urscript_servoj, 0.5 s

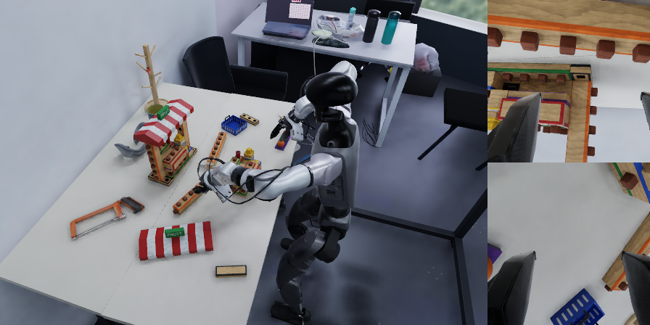R joints -46 -115 60 -56 -5 15 22, 212 -164 103, 49 26 -83, 62 56 55, 49. L joints -99 66 -100 15 62 -26 -10, 407 159 91, 63 -22 -74, 23 97 -10, 57. Camera 13 864 972, 23 -68 -70, -95 -31 0
servoj([-0.7942, -2.0097, 1.0494, -0.9755, -0.0860, 0.2565, 0.3826]) # right
rq_move(103) # right
servoj([-1.7254, 1.1467, -1.7481, 0.2596, 1.0734, -0.4590, -0.1788]) # left
rq_move(78) # left

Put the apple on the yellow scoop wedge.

servoj([-0.7758, -1.8854, 0.9216, -0.4417, 0.2126, 0.2438, 1.0007]) # right
rq_move(101) # right
servoj([-1.6570, 1.0291, -1.7920, 0.5183, 1.2676, -0.3761, 0.0298]) # left
rq_move(77) # left
